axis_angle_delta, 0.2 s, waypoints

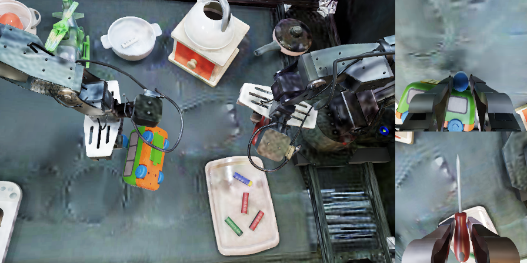R -24 -250 142, 0 1 -100, -37 -93 -1, 16. L -44 50 93, -9 -26 -96, 100 -5 -7, 22. Camera -253 3 713, 33 -18 -92, -7 -98 17

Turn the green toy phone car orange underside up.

right position: 0.0 0.0 0.0; gripper: 0.0
left position: 0.0 0.0 -0.1; rotation: -1.00 0.02 -0.08 12.1; gripper: 0.0
